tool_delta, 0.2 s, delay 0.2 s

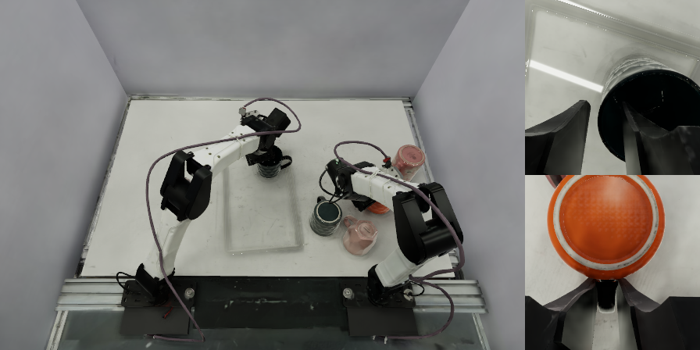R 330 906 451, 71 65 27, 37 -1 -93, 15. L -24 882 591, -19 86 48, 93 0 37, 29. Camera 962, -1 86 51, 100 1 0

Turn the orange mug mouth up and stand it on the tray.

R523500432512477508485 L516505441480498490533
